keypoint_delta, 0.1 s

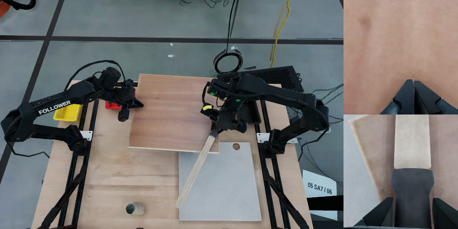R 178 789 287, -30 86 -41, -89 -10 44, 25. L -137 807 406, 77 64 -1, -1 0 -100, 0. Camera 1025, 0 91 41, 100 0 0

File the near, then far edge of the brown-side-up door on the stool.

R525501486482501516527506494 L500502499497505501497505501
